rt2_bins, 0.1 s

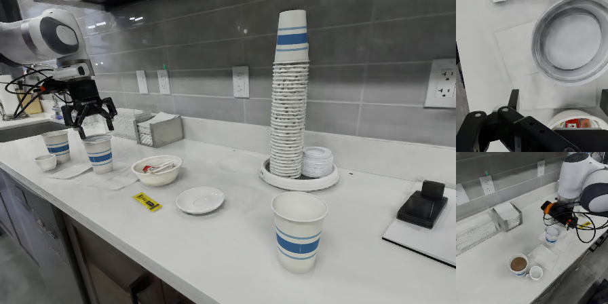R 494 205 143, 3 -13 -99, 100 3 3, 87. Camera 133 -581 337, 75 57 -34, 59 -80 -5

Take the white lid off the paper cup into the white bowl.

0 128 128 128 128 128 127 4
